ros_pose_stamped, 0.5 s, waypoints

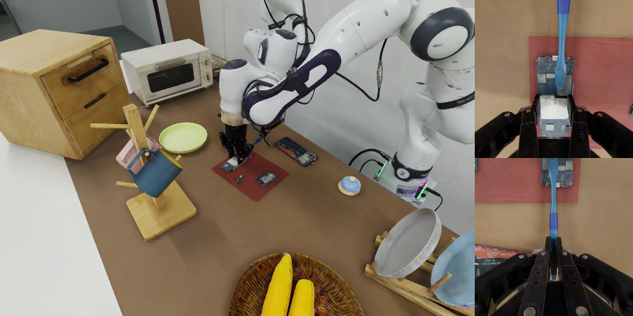R 348 -9 51, 23 4 -97, 17 -98 0, 9. L 489 10 14, 0 0 -100, -19 98 0, 39. Camera 898 574 638, -44 -60 -67, -80 59 0
right_pose: {position: {x: 0.3477, y: -0.0085, z: 0.0514}, orientation: {x: -0.989, y: -0.087, z: -0.119, w: 0.009}}
right_gripper: {position: 0.0086}
left_pose: {position: {x: 0.4893, y: 0.0103, z: 0.0139}, orientation: {x: 0.096, y: -0.995, z: 0.001, w: 0.000}}
left_gripper: {position: 0.0389}

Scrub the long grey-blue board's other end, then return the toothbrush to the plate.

right_pose: {position: {x: 0.3496, y: -0.0121, z: 0.0453}, orientation: {x: -0.988, y: -0.095, z: -0.119, w: 0.010}}
right_gripper: {position: 0.0000}
left_pose: {position: {x: 0.4891, y: 0.0104, z: 0.0109}, orientation: {x: 0.084, y: -0.996, z: -0.001, w: -0.001}}
left_gripper: {position: 0.0005}
